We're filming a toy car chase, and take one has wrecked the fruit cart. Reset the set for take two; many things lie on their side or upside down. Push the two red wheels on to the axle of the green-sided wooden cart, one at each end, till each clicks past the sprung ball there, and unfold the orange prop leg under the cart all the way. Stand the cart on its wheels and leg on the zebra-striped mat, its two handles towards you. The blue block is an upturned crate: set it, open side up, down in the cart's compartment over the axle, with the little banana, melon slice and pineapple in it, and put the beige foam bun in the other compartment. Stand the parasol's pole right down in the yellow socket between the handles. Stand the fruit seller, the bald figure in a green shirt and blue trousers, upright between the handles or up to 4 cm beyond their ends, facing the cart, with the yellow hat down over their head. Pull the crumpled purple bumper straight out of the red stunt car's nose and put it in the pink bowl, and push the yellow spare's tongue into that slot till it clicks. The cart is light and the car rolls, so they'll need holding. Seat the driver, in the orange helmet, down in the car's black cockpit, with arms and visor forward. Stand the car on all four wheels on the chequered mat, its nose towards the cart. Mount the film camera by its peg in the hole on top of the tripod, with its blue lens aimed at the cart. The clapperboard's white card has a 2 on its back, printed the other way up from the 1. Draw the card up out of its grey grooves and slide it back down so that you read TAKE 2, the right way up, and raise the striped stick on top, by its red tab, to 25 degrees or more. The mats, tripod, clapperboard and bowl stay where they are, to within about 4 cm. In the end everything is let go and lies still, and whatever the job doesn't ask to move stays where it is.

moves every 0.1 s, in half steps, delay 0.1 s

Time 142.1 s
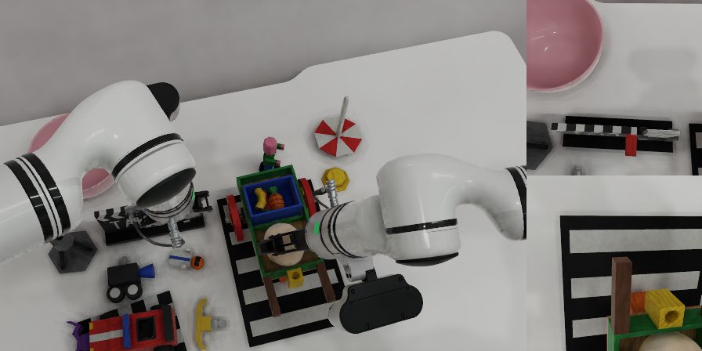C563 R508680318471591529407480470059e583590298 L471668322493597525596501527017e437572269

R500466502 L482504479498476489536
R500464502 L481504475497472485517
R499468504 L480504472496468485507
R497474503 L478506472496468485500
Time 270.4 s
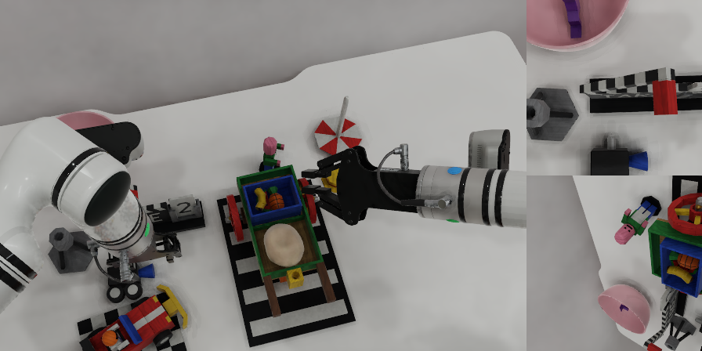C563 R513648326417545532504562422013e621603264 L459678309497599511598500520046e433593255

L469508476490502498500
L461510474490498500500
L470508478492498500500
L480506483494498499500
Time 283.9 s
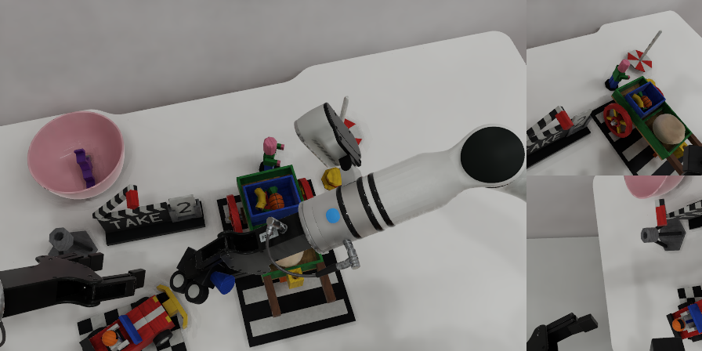C563 R480647298413546481546589502023e595606282 L460641295555572542583460460059e412592209

R489458536480512505490 L464482506513480482500
R484474556473516508490 L456476510515478479500
R483488570469520509490 L462482503518476476500
R482494566467518508490 L474486496519476474500
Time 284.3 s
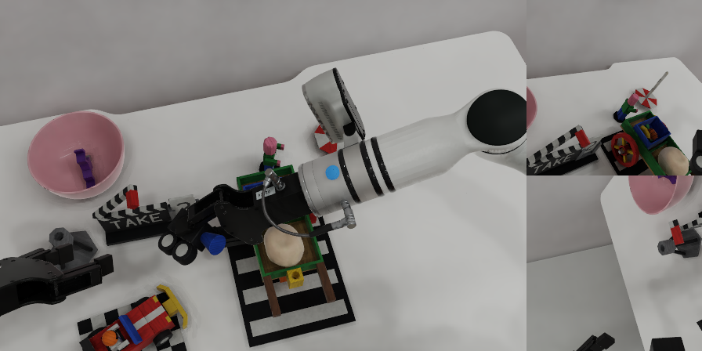C563 R477640308409538484540589480023e592605285 L452636297557557559582453466059e419598197

R486498540465516508490 L501502478519478472500
R492498517465516510490 L523512466521482472500
R502498484469514509490 L540522454519486474500
R510500466471512507490 L546524454518488476500
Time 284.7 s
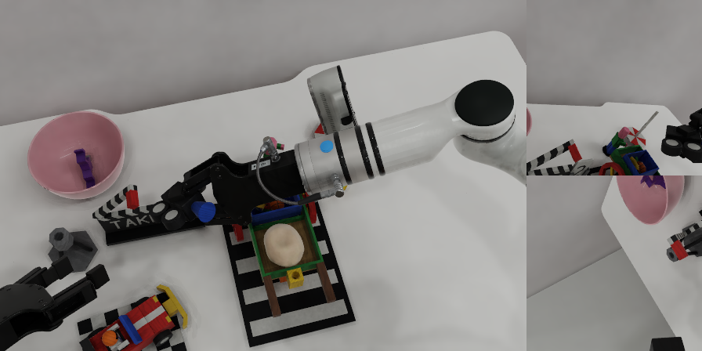C563 R476639313405529486532584457023e588606284 L454637292558539572577445468059e432605187

R510498459478508507490 L543522459513490481500
R511498455478508507490 L542520461513492481500
R512498451478508507490 L540518464513494482500
R511500453480506507490 L537518468511494482500
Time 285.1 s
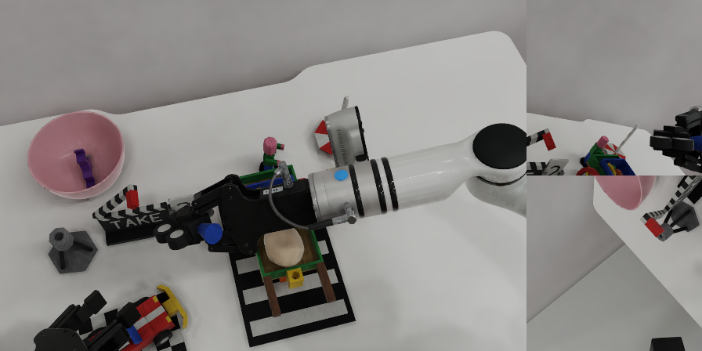C563 R478639305403523489525577441023e593612276 L462641284557523579572440465059e448610180

R507500473488504505490 L521508480507496489500
R503506478486504505490e513506482 L516508485504496491500e512494486
R503510478483506504490e511506482 L516506485506496493500e507492487
R507516479485504503490 L514512483502498492500
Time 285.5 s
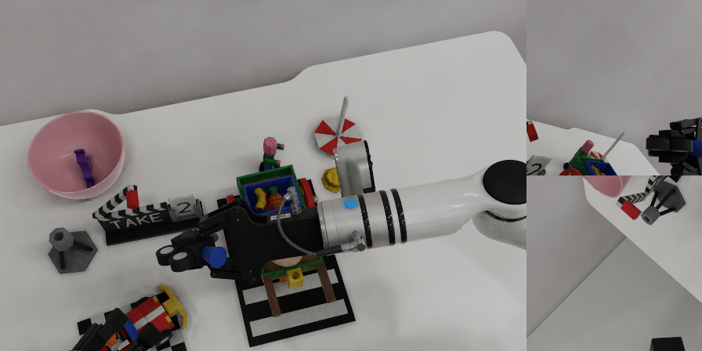C563 R479641299402517490519570431023e596615269 L468643280556514581568437463059e455611178

R506510485486504505490 L511508488501498494500
R501506488491502504490 L508504494
R501508494493502502490 L503500497
R501510496493502502490 L502500499
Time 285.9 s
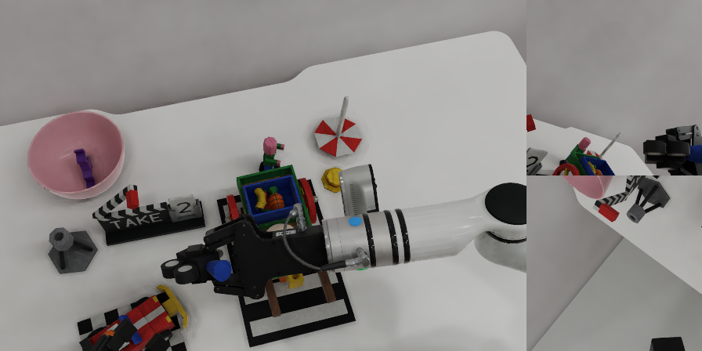C563 R480642297401515491516566426023e596616266 L469644279556512582567436463059e456611177

R500514498491502502490 Le487492493
R500512498491502502490e497500503 Le486490490
R500508498e501498506 L499502496
R500506498
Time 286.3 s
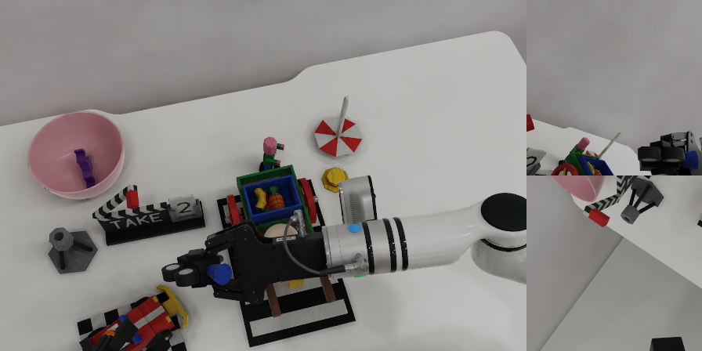C563 R480645296401513492514562423023e595617265 L469644279556512582567435463059e455610177

hold
hold
hold
hold
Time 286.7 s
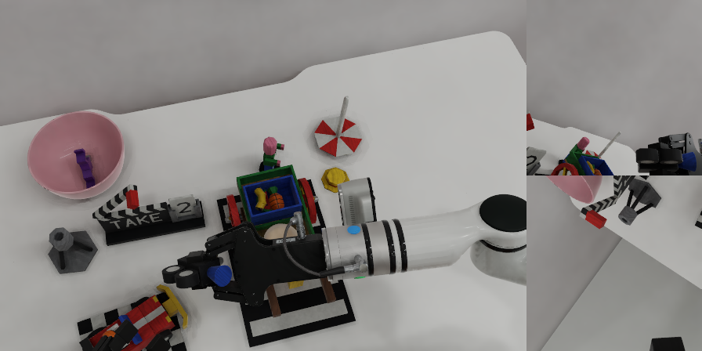C563 R480645296401513492514562423023e595617266 L469644278556512582567435463059e455610176

hold
hold
L508498518502500499500
L517498539
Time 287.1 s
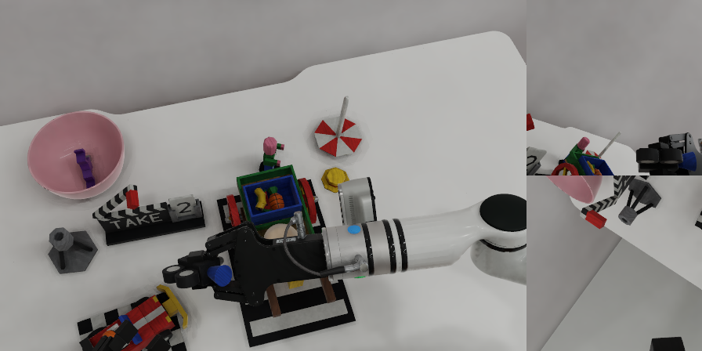C563 R480645296401513492514562423023e596617266 L469644279556511582567435463059e455610177

L525496549504502499500
L524494545
L520496538502500499500
L518498529e487504511
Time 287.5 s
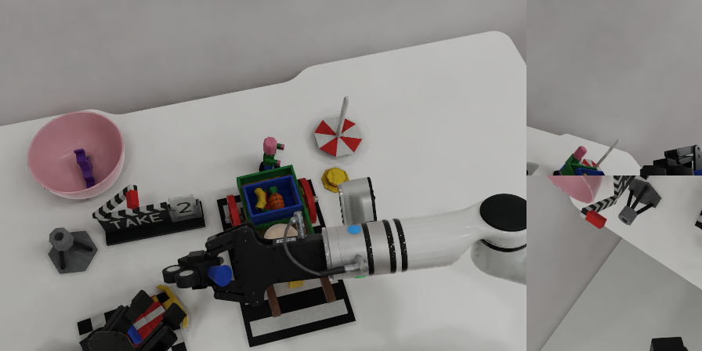C563 R480645296401513492514562423023e596617266 L473643287556510582567436462059e455612181

L517500525e482500506
L512500517
L511500515
L508500510
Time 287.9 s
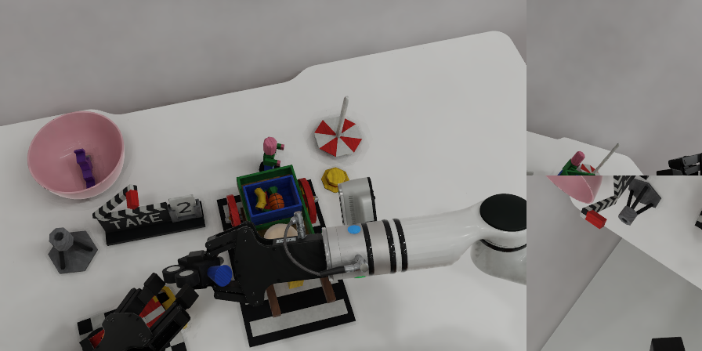C563 R480645296401513492514562423023e596617266 L476643292556509582567436462059e453613182

L508500510
L509500513e486500507
L511500515e484500506
L507500512
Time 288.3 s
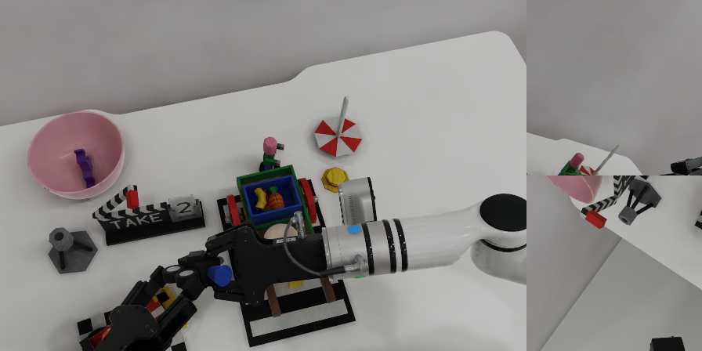C563 R480645296401513492514562423023e596617266 L477644294556509582566436462059e453613183

L504498507
L503498503
hold
hold
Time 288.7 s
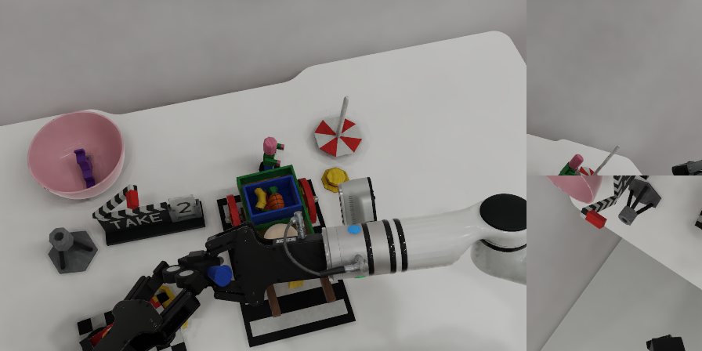C563 R480645296401513492514562423023e596617266 L478644295556509582566436462059e452613183

hold
L502500500500502498460
L502500500500502498460
L500500500502500500460
L500498500502500500460
